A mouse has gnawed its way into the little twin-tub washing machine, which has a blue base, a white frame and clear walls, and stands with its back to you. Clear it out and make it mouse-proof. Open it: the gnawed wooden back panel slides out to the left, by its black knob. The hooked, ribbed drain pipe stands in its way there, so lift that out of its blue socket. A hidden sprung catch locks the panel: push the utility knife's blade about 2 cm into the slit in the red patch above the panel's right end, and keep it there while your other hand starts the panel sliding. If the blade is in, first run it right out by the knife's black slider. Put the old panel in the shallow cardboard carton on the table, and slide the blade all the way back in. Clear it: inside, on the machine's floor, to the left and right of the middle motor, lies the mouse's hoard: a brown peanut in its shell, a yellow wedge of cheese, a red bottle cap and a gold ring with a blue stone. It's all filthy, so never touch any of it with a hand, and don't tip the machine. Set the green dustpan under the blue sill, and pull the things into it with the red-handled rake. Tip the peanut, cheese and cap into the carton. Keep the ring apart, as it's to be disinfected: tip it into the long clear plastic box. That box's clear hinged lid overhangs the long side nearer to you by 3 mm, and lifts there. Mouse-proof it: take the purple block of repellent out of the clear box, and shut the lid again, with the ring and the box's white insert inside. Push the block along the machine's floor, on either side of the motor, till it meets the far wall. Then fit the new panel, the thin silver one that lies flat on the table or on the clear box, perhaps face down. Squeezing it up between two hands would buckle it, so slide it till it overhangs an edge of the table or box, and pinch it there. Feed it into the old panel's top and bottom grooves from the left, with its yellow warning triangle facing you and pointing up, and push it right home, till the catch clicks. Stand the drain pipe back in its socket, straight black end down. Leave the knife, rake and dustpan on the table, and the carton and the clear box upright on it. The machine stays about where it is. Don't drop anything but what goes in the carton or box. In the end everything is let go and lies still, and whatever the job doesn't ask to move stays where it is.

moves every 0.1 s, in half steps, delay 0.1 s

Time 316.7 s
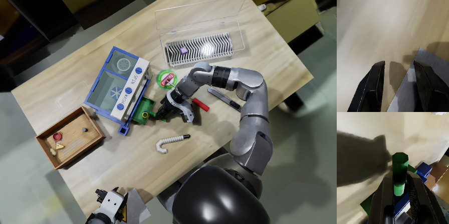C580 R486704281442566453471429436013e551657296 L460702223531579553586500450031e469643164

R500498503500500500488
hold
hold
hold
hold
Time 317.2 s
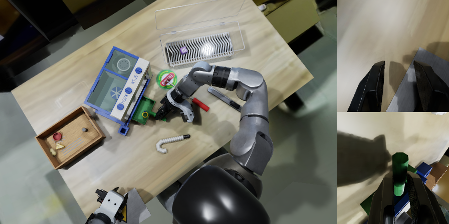C580 R486704281442566453471429436013e552657296 L460702222531579553586500450031e469643164

R506498497
R514498494
R524496486502500510490
R529496483506500517490
R532486480511498524490
R533474479512498525490
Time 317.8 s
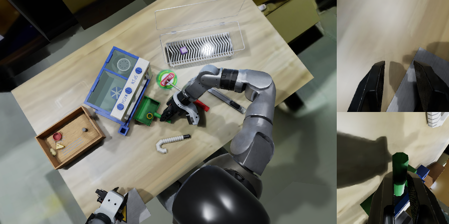C580 R491704280438564455473429435013e558655295 L460702222531579553586500450031e469643164

R531462485509504522490
R524450495505510521490
R516456512501524517490
R511464524496536516490
R506470532496542516490
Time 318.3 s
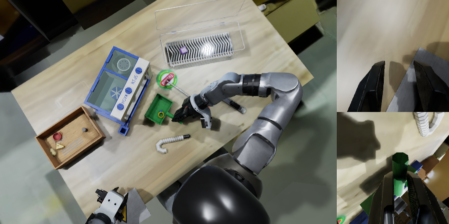C580 R500700280428561466472430434013e571647291 L460702222531579553586500450031e469643164

R507472537496544516490
R504470537496544516490
R506470538498546514490
R503470538501546514490
R503470538502544513490
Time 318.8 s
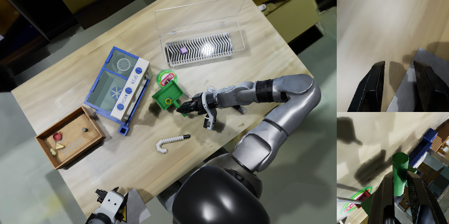C580 R504696288418556492455427448013e576638287 L460702222531579553586500450031e469643164

R501470537505544513490
R501470534506544511490
R500470533506546511490
R500470530506546508490
R501470528507546507490
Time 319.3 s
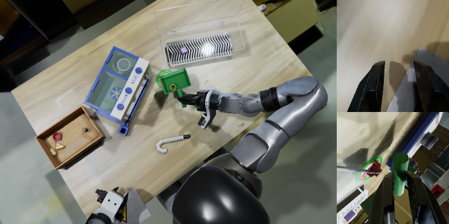C580 R505691297417551524444426463013e578638285 L460702222531579553586500450031e469643164

R501470525509542505490
R504472528509542505490
R508474529507542504490e506568479
R513476533504544501490e499566483
R514476540504542501490
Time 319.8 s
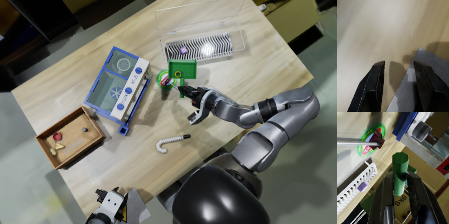C580 R506686305430547553436426481013e580649282 L460702222531579553586500450031e469643164

R519476547501542501490
R525482553497544500490
R531486564494544497490
R536486574493544499490
R537490572490542499490
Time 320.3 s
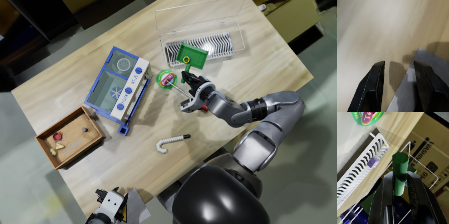C580 R510682316451549572433426505013e576658283 L460702222531579553586500450031e469643164

R535494562490536499490
R529494551493528499490
R520494535496518499490
R515494531497516500490
R514492529497514500490
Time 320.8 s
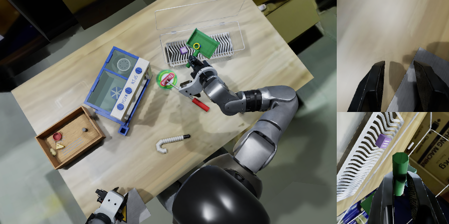C580 R515682327469556577434429525013e572658286 L460702222531579553586500450031e469643164

R514492526497514500490
R512494522499512499490
R509494519500510500490
R509494519501510501490
R509494517501508501490
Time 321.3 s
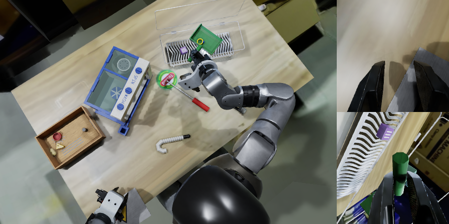C580 R518682332476559577436431534013e571658288 L460702222531579553586500450031e469643164

R506492517501508501490
R508492515499508501490
R505490513501506501490
R503492508
R500490506
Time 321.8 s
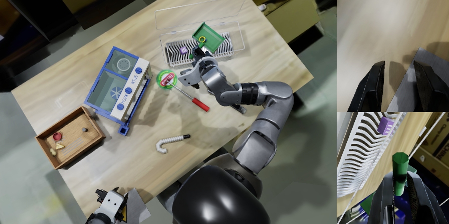C580 R519682334480561576438432539013e570657289 L460702222531579553586500450031e469643164

R502492504
R502492504
R502492504
R502492504
R502492504
R502492504
R502492504
R502492504
R499490504
R499492501
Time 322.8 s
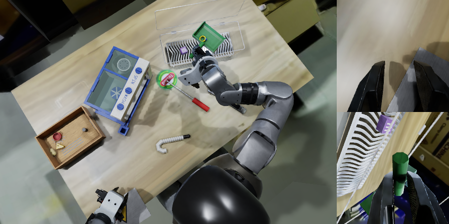C580 R519682334481561577438431539013e570657289 L460702222531579553586500450031e469643164

R499494501
R499496501
R499496501
R499496501
R499496501
R499496501
R499496501
R499496501
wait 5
R503494500496498513490
R503488500490498526490
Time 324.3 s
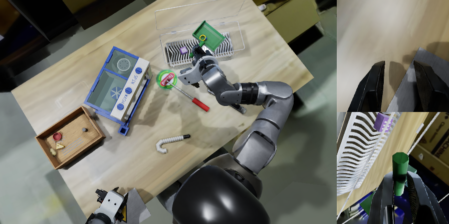C580 R519681335480559578439430537013e570657288 L460702222531579553586500450031e469643164

R503488497484498535490
R500484497483496539490
R501484496483496539490
R501482496485496537490
R501482496487496537490
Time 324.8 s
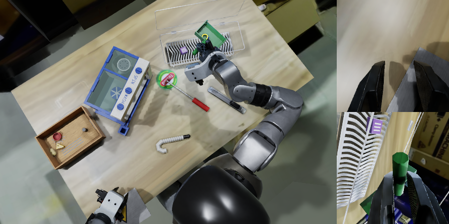C580 R521678335465559572457421544013e576658283 L460702222531579553586500450031e469643164

R504486496489496536490
R508488497492496536490
R511488500492498536490
R511490497493498534490
R511490497493498534490
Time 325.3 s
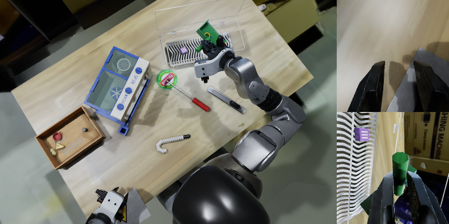C580 R523675335450551570479415547013e579663275 L460702222531579553586500450031e469643164

R513494495493496534490
R514492497493496534490
R515492495493496534490
R514492494493498534490
R514492494493498534490
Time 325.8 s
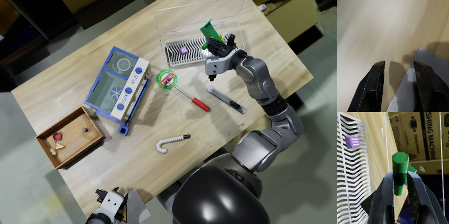C580 R526672336438539568500413549013e580668269 L460702222531579553586500450031e469643164

R513492495494498536490
R514492494494496536490
R514492494494496536490
R514490494494496533490
R514492497495498528490
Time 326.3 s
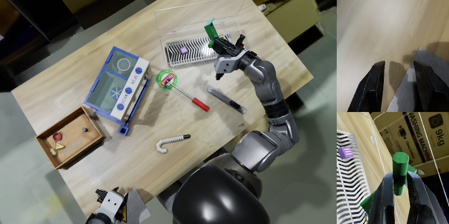C580 R529670336430524568520416550013e579671264 L460702222531579553586500450031e469643164

R511492497495498526490
R510494495495498526490
R510494495494498524490
R510494495494500524490
R507494495497500519490
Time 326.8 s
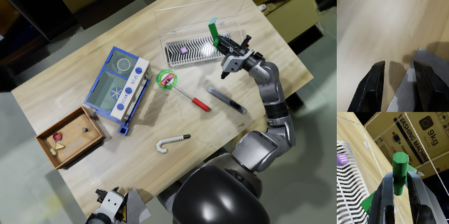C580 R532669336428514568533421552013e578673262 L460702222531579553586500450031e469643164

R503498494496498513490
R500498494498498509490
R500500494496498507490
R497500494497498506490
R497500494497498506490
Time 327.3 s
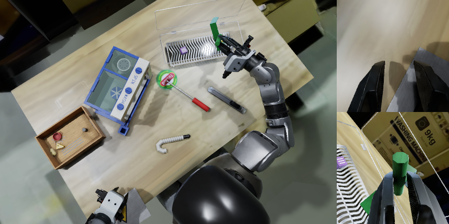C580 R533668337428510568537423551013e577673262 L460702222531579553586500450031e469643164

R498500493497498506490e508494497
R498500493496498504490e508494497
R497502492496496504490
R495502493496496504490
R495502493496496504490
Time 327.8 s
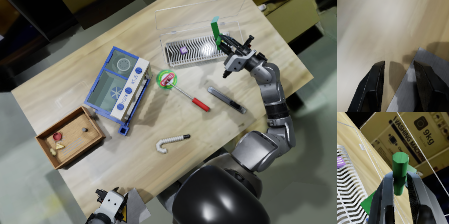C580 R533668337428510569538423551013e578673262 L460702222531579553586500450031e469643164

R495504493496496504490
R495502493496496504490
R494502492496496504490
R494502492496496504490
R494502492496496504490
R494502492496496504490
R494502492496496504490
R494502492496496504490
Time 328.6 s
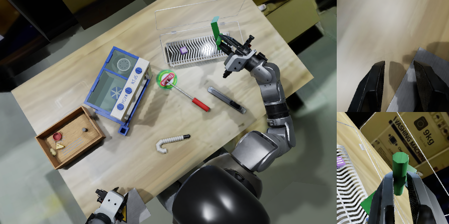C580 R533668337428509568538423551013e578673262 L460702222531579553586500450031e469643164

R495502493
R497502494
hold
hold
hold
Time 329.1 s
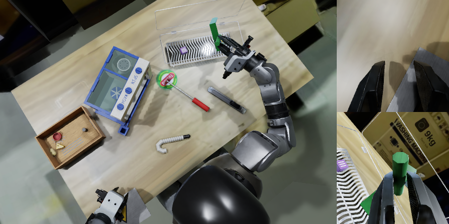C580 R532668336427509567539424553013e578672262 L460702222531579553586500450031e469643164

hold
R493500499501500484490
R484498499503502467490
R480498501504502455490
R480500504504504452490
R494502503504506452490
R506502503504508452490
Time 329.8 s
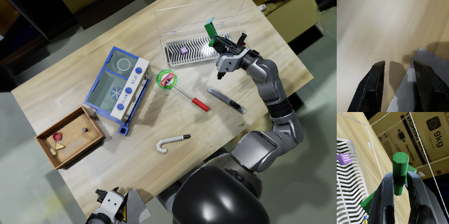C580 R528667335430526566518417552013e581668265 L460702222531579553586500450031e469643164

R541504500502510456490
R569504496503512462490
R585502497503514467490
R583500498507512471490
R586506498507514471490
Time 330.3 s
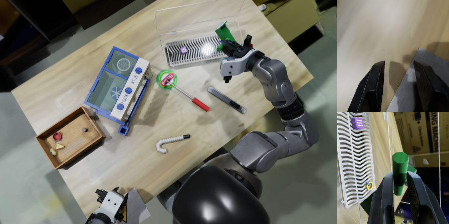C580 R538669332444546569495415553013e586661263 L460702222531579553586500450031e469643164

R591512499506514470490e521472460
R568508503505512477490e516476474
R565516506505510480490
R571524506508512477490
R586536504505514472490
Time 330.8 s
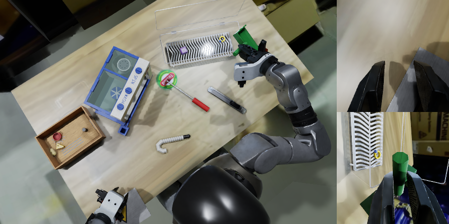C580 R552673330456554572483417553013e590656256 L460702222531579553586500450031e469643164

R567526504505512477490
R565534506503510476490
R570546507502510472490
R581556507500510467490
R563542506500508476490
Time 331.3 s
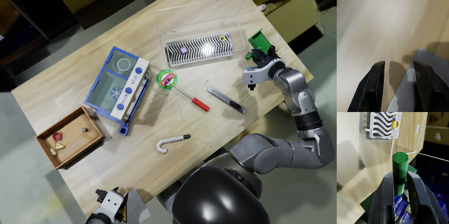C580 R565682330470559574471420552013e591655252 L460702222531579553586500450031e469643164

R558548505498508476490
R556552508497506473490
R557554509497506473490
R549546509499504477490
R536528506499504483490
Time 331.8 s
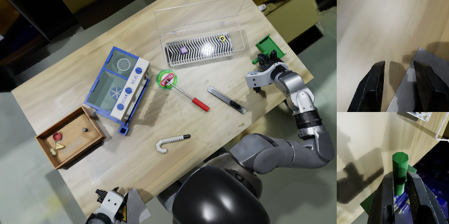C580 R574693331481565573460426555013e590655253 L460702222531579553586500450031e469643164

R526524505500504489490
R520522505501502493490
R520524505501504493490
R519522503501504493490
R517518505503504494490
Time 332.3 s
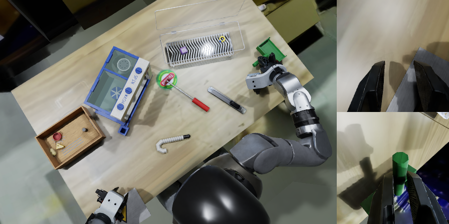C580 R576699331483567573457429556013e590657254 L460702222531579553586500450031e469643164

R520516502503504494490
R520514502501504493490e503496503
R517514502500504494490e502494504
R519512503500504494490
R520510502501504496490
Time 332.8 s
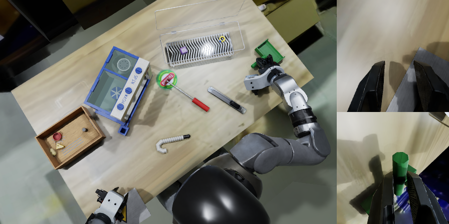C580 R576702331484567573456429555013e590657254 L460702222531579553586500450031e469643164

R517504502503504494490
R514500505
R514498505
R513498504
R514498502
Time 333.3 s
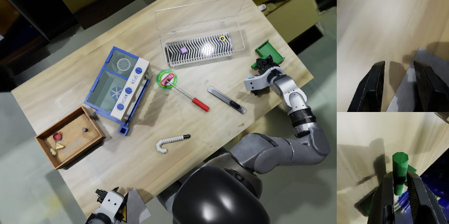C580 R577703331485567573456429556013e590657255 L460702222531579553586500450031e469643164

R514498502
R514498502
R514498502
R514498502
R514498502
R511498502
R510498501
R509498502
R507498501
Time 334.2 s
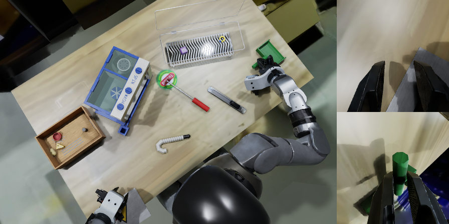C580 R577703331486567573456430556013e590657255 L460702222531579553586500450031e469643164

R507498501
R504498501
R504498501
R504498501
R504498501
R504498501
R504498501
R504498501
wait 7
R500500500500500500528
R500500500500500500528
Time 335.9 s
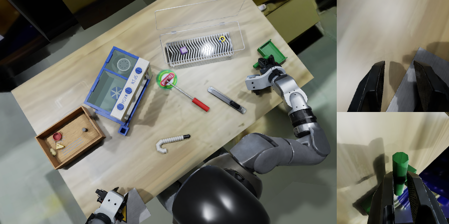C580 R578703332487567573456430556015e590657254 L460702222531579553586500450031e469643164

R500500500499500501521
hold
R500460476499498501500
R499420450
R470412462495482512500
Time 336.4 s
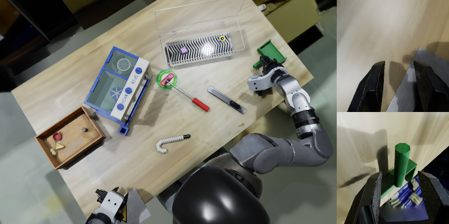C580 R581700329489568572454432557039e590655254 L460702222531579553586500450031e469643164

R443426488489470517500
R435454505482462519500
R441470508480464519500
R444478511478464521500
R445478509477466519500
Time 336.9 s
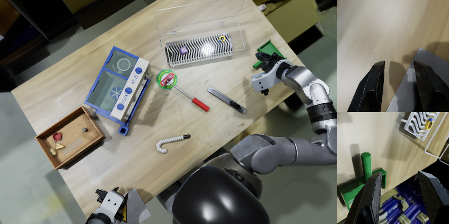C580 R569687327467573559446433552039e593644257 L460702222531579553586500450031e469643164

R445478512479464516500
R445480509482462513500
R448484506485462508500
R451486506489462503500
R452488505494460497500
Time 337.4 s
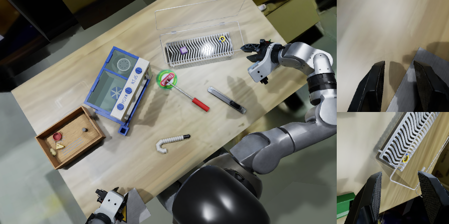C580 R556682331447577536435436541039e587639273 L460702222531579553586500450031e469643164

R456492503498460493500
R463496501504462487500
R470502500506464481500
R470504500509464478500
R469504501510464477500e460468529
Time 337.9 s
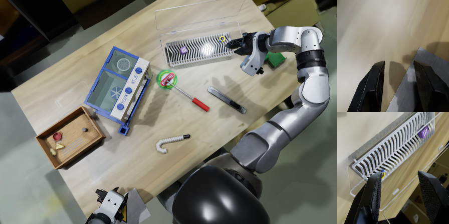C580 R545679332444580521421441515039e578635285 L460702222531579553586500450031e469643164

R470508503512468475500e461464521
R469512504513470474500
R459516506517472472500
R454518509520474469500
R451526512521482465500e484546523
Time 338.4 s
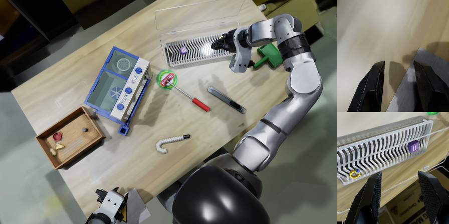C580 R534678333452586518412455485039e570629290 L460702222531579553586500450031e469643164

R444532514521486462500
R455538510522494458500
R451526515524496468500
R461518513522498474500
R474508511514500485500
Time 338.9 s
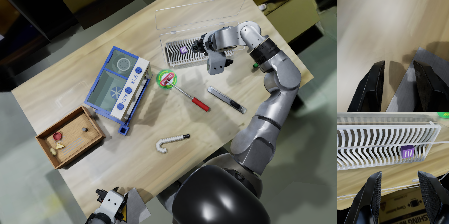C580 R521684336471591528407480470039e565639295 L460702222531579553586500450031e469643164

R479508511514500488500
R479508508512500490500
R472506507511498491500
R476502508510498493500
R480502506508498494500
